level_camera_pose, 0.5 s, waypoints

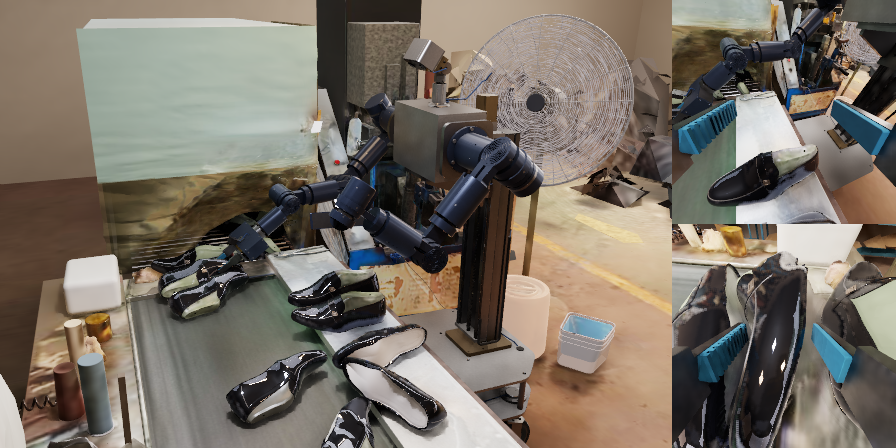R -374 791 1778, -74 56 -37, -46 -2 89, 60. L 14 570 1601, 0 34 94, 100 -7 2, 92. Camera 836, 0 34 94, 100 0 0
R406698694426556463454498589060 L503643650500534594600493502092

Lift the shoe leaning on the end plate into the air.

R406701694425556463454498589019
